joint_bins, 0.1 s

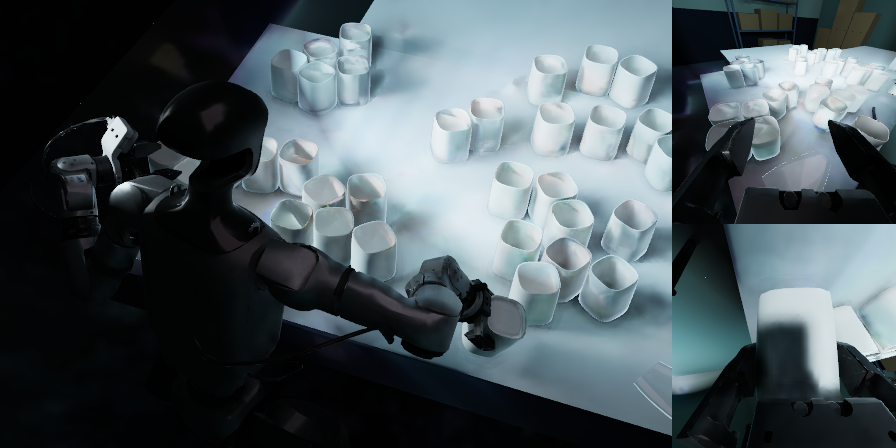R joints -31 -86 56 -21 -37 29 52, 259 -333 78, 39 -41 -82, 87 46 18, 72. L joints 18 19 76 -40 -23 46 -80, 158 281 190, 89 -37 -26, -37 -93 4, 80. Camera -559 -606 1220, 55 40 -74, 58 -81 0

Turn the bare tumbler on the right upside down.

128 133 136 131 109 131 131 98 128 128 128 128 128 128 128 255
